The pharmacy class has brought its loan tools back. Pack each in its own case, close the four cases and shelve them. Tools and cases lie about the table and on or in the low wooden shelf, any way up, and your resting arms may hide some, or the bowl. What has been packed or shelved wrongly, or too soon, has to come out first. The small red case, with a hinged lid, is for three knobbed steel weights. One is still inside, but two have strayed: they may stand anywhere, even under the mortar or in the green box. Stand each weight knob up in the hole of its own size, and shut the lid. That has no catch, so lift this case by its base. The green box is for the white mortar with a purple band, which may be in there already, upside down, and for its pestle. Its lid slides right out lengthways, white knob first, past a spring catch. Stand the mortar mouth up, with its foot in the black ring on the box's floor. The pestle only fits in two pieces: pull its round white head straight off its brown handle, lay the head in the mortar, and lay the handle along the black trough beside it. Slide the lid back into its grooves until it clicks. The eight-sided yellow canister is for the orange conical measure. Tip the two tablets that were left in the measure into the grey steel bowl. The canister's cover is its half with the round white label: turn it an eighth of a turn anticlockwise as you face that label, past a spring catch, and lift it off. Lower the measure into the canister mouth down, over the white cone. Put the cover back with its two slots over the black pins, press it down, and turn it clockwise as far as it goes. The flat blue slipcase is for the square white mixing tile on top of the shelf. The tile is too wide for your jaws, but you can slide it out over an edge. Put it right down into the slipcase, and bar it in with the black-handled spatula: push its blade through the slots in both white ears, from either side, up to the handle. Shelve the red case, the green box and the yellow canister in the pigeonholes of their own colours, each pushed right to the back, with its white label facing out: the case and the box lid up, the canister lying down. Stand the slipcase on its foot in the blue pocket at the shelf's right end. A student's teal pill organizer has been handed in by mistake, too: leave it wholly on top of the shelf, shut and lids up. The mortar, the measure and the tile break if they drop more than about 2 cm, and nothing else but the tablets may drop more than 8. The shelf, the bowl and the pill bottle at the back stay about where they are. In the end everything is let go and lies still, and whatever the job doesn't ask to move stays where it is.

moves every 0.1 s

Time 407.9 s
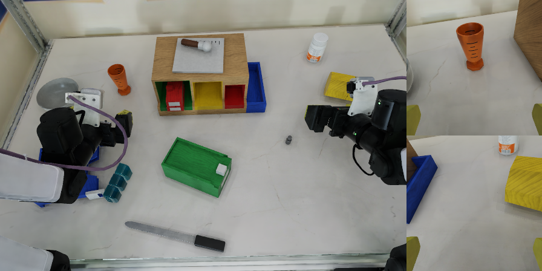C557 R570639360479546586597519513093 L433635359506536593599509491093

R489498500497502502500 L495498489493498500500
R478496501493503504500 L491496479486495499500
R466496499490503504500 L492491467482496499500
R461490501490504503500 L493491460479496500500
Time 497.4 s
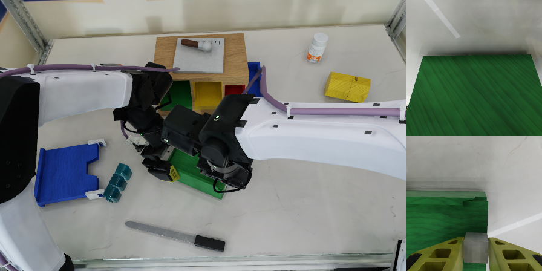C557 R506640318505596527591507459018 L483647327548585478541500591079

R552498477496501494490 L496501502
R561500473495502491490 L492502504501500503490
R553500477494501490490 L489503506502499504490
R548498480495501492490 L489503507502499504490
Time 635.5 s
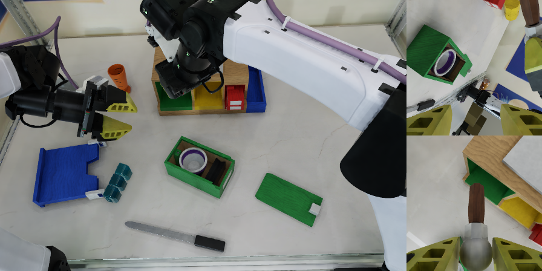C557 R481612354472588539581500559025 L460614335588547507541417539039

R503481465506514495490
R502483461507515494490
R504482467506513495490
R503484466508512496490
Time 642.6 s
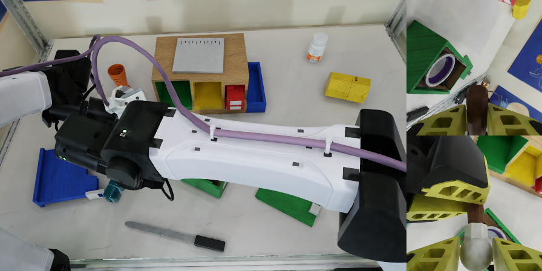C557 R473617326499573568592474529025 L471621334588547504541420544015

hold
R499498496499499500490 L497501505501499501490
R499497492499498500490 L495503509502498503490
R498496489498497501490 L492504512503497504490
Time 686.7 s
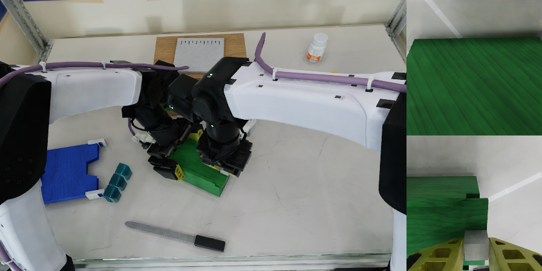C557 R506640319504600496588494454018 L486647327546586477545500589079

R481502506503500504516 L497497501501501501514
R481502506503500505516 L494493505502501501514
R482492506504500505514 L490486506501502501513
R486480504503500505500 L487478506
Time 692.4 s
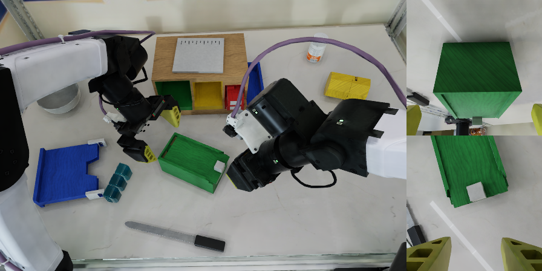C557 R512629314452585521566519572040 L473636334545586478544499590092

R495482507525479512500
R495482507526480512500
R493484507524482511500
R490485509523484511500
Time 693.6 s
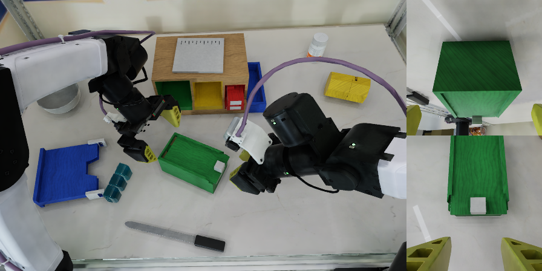C557 R510631316441575528547503588040 L473636334546586478544499590092

R491495506505498506500
R492492505506498506500
R492493504505498506500
R493493504505498506500
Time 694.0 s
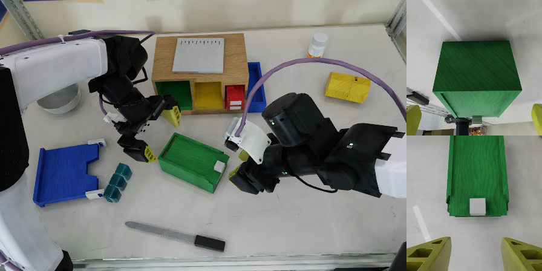C557 R510631316441575529547503588040 L473636334546586478544499590092

R493493504505498506500
R493493504505498506500
R494492504505498505500
R494492503504499504500
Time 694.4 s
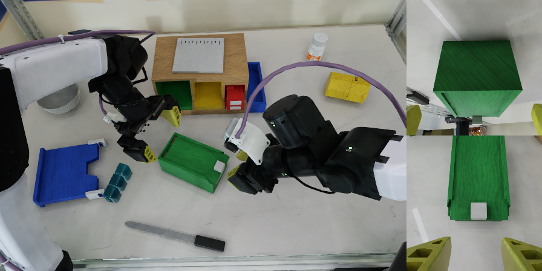C557 R509631317438573530545502589040 L473636334546586478544499590092

R496493503503500503500
R498495501
R500497500
R501498500
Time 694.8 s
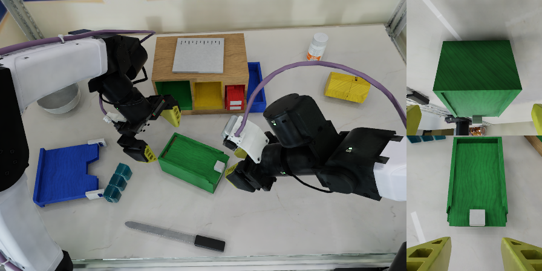C557 R508630317436571531545501589040 L473636334546586478544499590092

R501498500
hold
hold
hold
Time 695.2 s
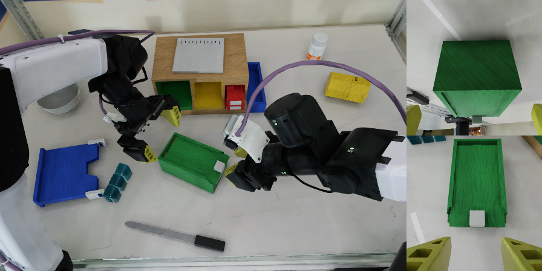C557 R508629317436570531545501589040 L473636334546586478544499590092

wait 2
R493507499499500500500 L504506499
R486514498498500501500 L509512498
R482519501 L512518496
R483525504 L513524496
R489518506 L508521498
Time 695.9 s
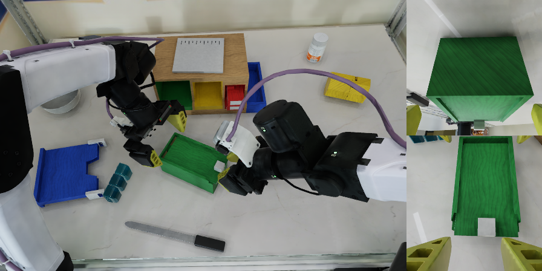C557 R504634317435571529543503590040 L476639332545586476545501589092

R490514508 L507519500
R491512509 L507517501503498499500
R492513509 L506516500
R494513509500502498500 L506515500
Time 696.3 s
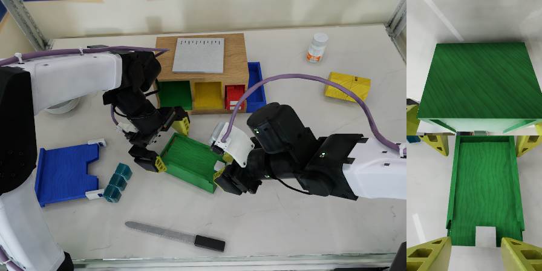C557 R502636318435570529544503590040 L477643331545586477545501589092

R496511509 L505512502
R496510511502502498500 L505513501
R496508510 L504512500
R497506509 L504513499
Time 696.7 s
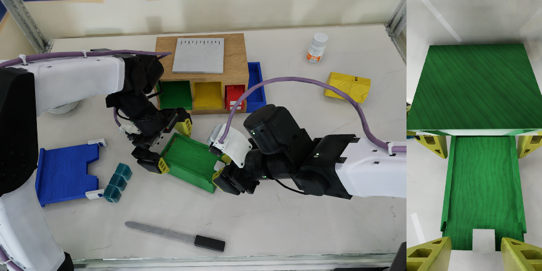C557 R501638319436571529544503590040 L479644331545586478545499590092

R497504508 L504514498500500500500
R497504507 L504514497
R498504507 L503512498
R498505506 L501509499
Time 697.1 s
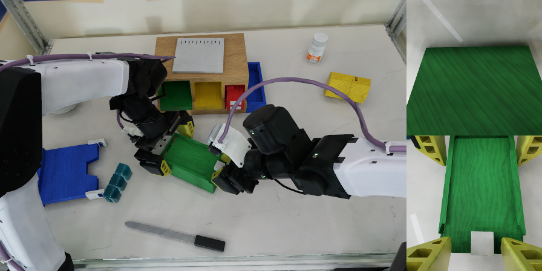C557 R501639320436571530544502590040 L480646331545586477545500589092

R498503505 L501508500
R498499505 L500508500
R499500503 L500508500
R499500502 L500506500
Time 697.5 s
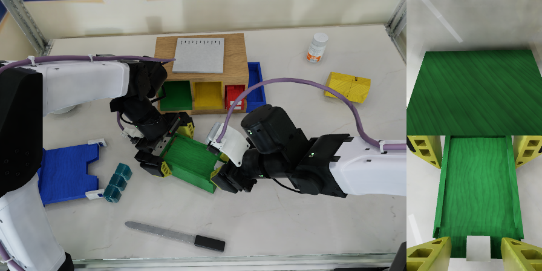C557 R501639321436571531545501589040 L479647331545586477545500589092

L501504501
hold
hold
hold
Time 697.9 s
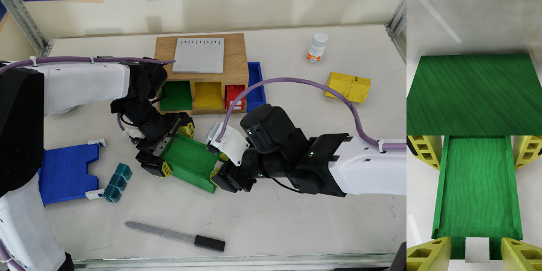C557 R501640321437571531545501589040 L480648331545586478544499590092

hold
hold
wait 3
L499499499500500500460
L499499499500500500460
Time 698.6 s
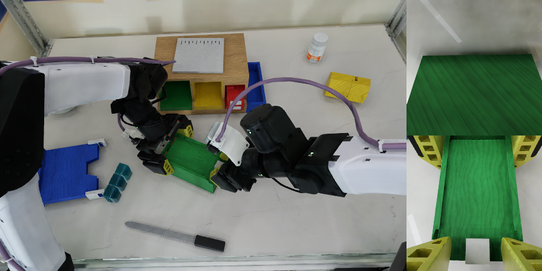C557 R501639321436571531545501589040 L480648331545586478544499590079

L500499499500500500460
L500499499500500500460
L499499500500500500460
L499499500
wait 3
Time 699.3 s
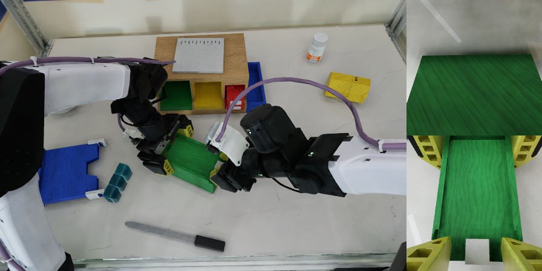C557 R501639321436571531545501589040 L480648331545586478544499590079

R501500499499500500460
R501500500499500500460
R501500499499500500483
R500501499500500500484
R500500499500500500484
R501500499
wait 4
R498500501 L503500498
R495500502 L506500497
R495500503 L505500497
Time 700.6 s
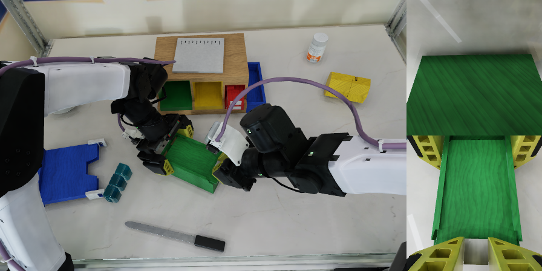C557 R501639321437571531545501589018 L480648331545586478544499590079

R493500504 L508500496
R490500505 L510500495
R491500505 L510500495
R490500504 L513501493
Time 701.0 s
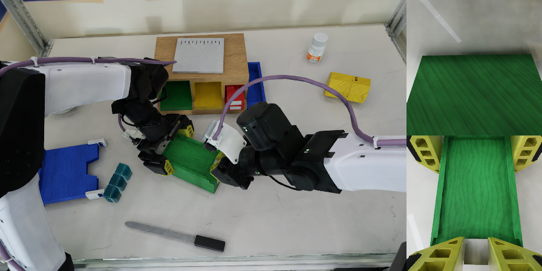C557 R499639322437571531545501589018 L480648331545586478544500590079

R489499504 L514501492
R489499504 L514501492
R489499505 L514501493
R489500505 L514501493
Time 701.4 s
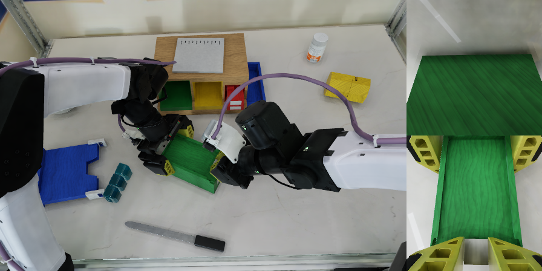C557 R499639322438572530545501589018 L480648331546586478544499590079

R489500504 L514501493
R489500504 L514501493
R489500504 L514501493
R489500504 L514501493
R489500504 L514501493
R489500504 L514501493
R494500503 L510501495
R498500502 L506501497
R498500501501500502516 L503501498
R498500502501500502516 L501501499
R507501497499499500514 L501501499500501500514
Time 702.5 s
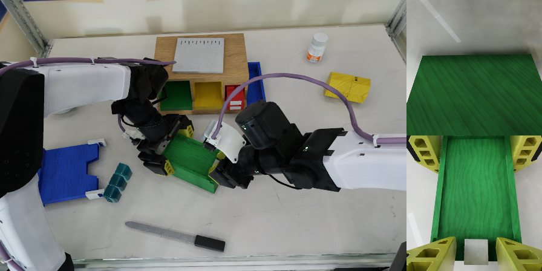C557 R499639322438572530545501589032 L480648331545586479544499590079

R515501492497498498500 L501501499500501500514
R520495488497498498500 L497490502500501500513
R524488485498498499500 L493479505501502500500
R517480487500498502500 L489470507
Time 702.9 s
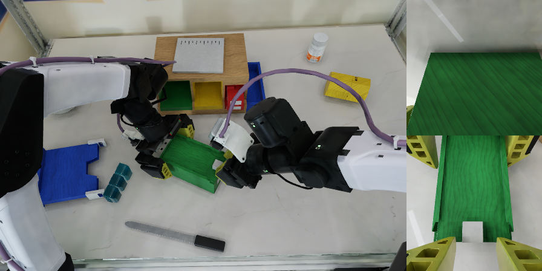C557 R504636321438573531545501589032 L479647330545586476544502590092

R511477490501499503500 L486462512503502500500
R506487493 L486466511503501499500
R505496494 L488472507
R503500496 L491477504
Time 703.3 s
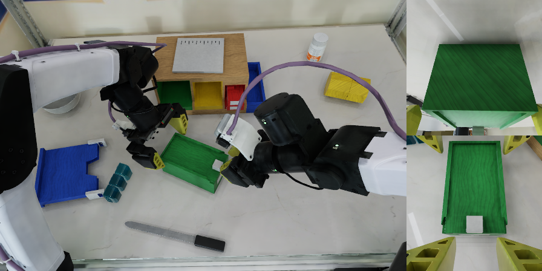C557 R505631320437571532545500589032 L476641332545586476544502590092

R502500496 L492479505502501500500
R501499497 L494479507503501499500
R501498497 L495482508504501499500
R501498497 L496486506504501499500
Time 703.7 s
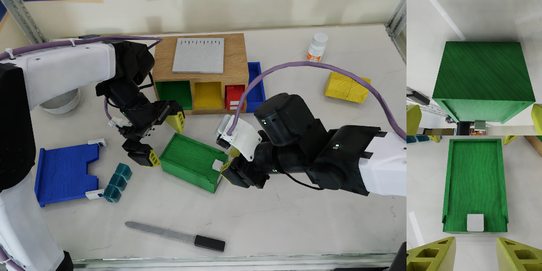C557 R506631319437571531545500589032 L475639332545586474544504590092

R501498498 L498487506504501499500
L498487506505501499500
R501502499 L498487507505501499500
R501503499 L499488506505501499500
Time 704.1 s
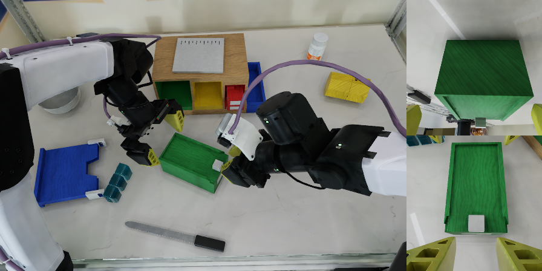C557 R506631319436571531545501589032 L474637333545586476544502590092

R501503499 L499491505504500499500
R501502499 L499496502
hold
hold
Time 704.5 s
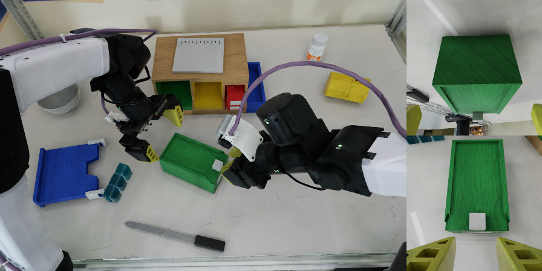C557 R506631319437571530545502589032 L474635334546586478545499590092

hold
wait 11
R494504502501501501540
R489508504501501501540
R486510506502502502540
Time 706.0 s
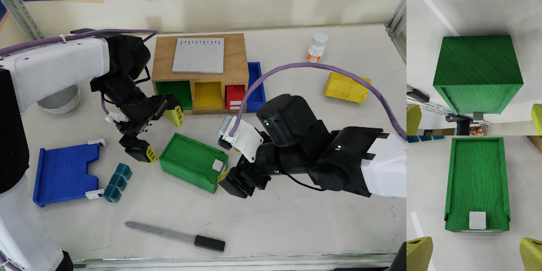C557 R506632319437571530545501590076 L474635333546586478545500590092

R483510508502502502522
R486508506502502502512
R487506506502502502500
R488506507501502502500
